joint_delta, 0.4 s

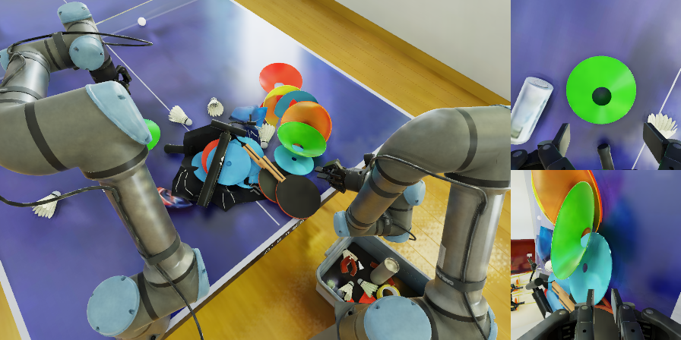R joints -82 -128 -140 47 132 61, 483 -195 51, 49 72 -49, -27 -41 -87, 24. L joints -61 -115 -79 -78 90 -35, 636 507 184, -1 -1 -100, 90 -43 -1, 88. Camera -102 -10 922, 55 4 -83, 7 -100 0

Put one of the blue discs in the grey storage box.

R505472506532498512501
